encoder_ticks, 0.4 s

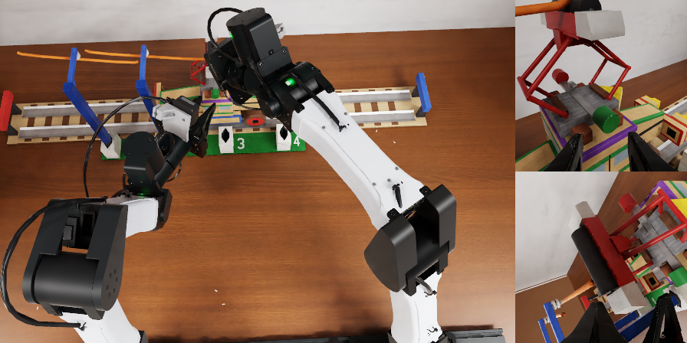R joints 32 120 116 -33 -6 85, 498 82 260, 62 51 -59, -46 -38 -81, 0. L joints -8 110 42 64 24 3, 469 110 165, 84 -54 -6, -54 -84 0, 30. Camera 29 22 899, 37 -1 -93, -4 -100 0
2417,3413,3367,1676,1981,3012,0,1953,3296,2523,2774,2325,2079,30

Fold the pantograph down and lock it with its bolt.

2417,3413,3367,1676,1980,3013,0,1945,3308,2542,2767,2313,2078,30
